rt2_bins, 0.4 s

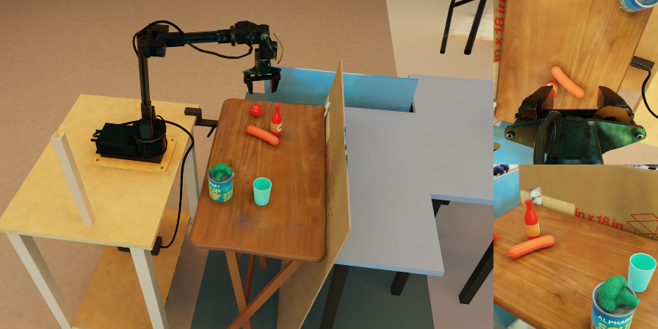R 314 47 237, -1 2 -100, -96 -29 0, 50. Camera 412 -977 974, -9 70 -71, 99 13 0

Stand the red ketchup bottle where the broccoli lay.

0 143 163 104 127 129 144 1
